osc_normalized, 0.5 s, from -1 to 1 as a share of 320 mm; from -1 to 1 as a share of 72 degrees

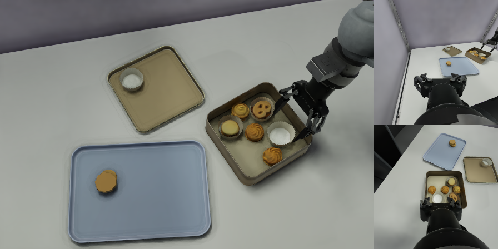R 511 -219 60, -14 38 -91, 94 34 0, 74. L 296 346 164, 78 -20 -60, -25 -97 1, 102. Camera 142 79 1005, 40 -8 -91, -20 -98 0

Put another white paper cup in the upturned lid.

[-0.006, 0.010, -0.077, 0.001, -0.002, 0.001, -0.35, 0.000, 0.000, 0.000, 0.000, 0.000, 0.000, -1.00]
